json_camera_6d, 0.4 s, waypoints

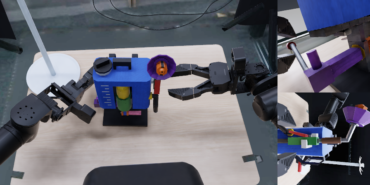R 97 -29 859, -98 10 19, 2 -85 53, 60. L -154 -77 1031, 48 -57 67, -38 56 74, 39. Camera 906, 0 -54 -84
{"right": {"position": [0.097, -0.029, 0.859], "rotation": [-0.209, -0.523, -0.827, 0.016, -0.847, 0.531], "gripper": 0.060}, "left": {"position": [-0.154, -0.077, 1.031], "rotation": [0.793, 0.607, -0.050, -0.380, 0.557, 0.739], "gripper": 0.039}}

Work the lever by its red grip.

{"right": {"position": [0.097, -0.029, 0.859], "rotation": [-0.209, -0.521, -0.827, 0.016, -0.848, 0.530], "gripper": 0.062}, "left": {"position": [-0.152, -0.076, 1.032], "rotation": [0.791, 0.610, -0.049, -0.381, 0.552, 0.742], "gripper": 0.000}}
